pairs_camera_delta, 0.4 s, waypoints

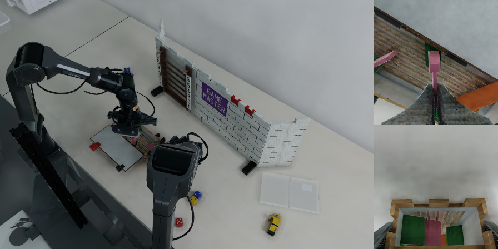R -94 100 1157, -50 8 86, -67 59 -45, 84. L -177 24 1176, 2 61 79, -98 -14 14, 3. Camera 1010, -1 -61 -79

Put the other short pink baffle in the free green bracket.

R: position x=+0 y=+0 z=+0 rotation rx=+0.0 ry=+0.1 rz=+0.1 grip=-41 | L: position x=+1 y=+3 z=+4 rotation rx=+0.0 ry=-0.1 rz=-0.1 grip=-3
